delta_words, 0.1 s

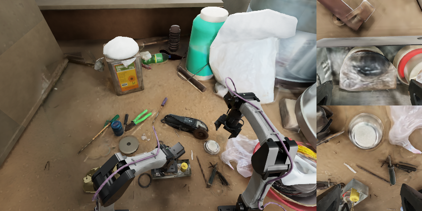R 342 715 411, -8 99 -8, 72 0 -69, 65. L 24 861 273, -2 99 11, 100 1 7, 82. Camera 916, 0 77 64, 100 1 0

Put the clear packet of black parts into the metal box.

R right 0 close 1 L left 16 up 42 away 2 tipaway 0 close 1
